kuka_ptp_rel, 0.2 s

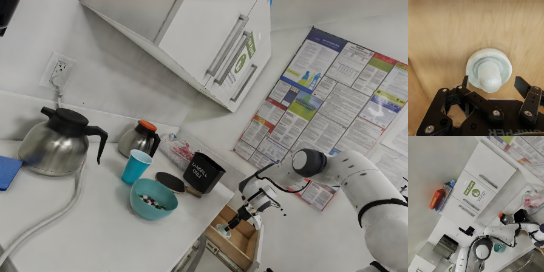R joints -24 64 -12 -88 51 150 -103, 559 -376 -115, 21 10 -97, -46 89 0, 87. Camera 66 667 415, 70 -70 -14, -54 -65 53

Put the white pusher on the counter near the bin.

PTP_REL {A1 0.02, A2 0.05, A3 -0.07, A4 0.09, A5 -0.04, A6 -0.11, A7 0.05}
GRIP(87.8)
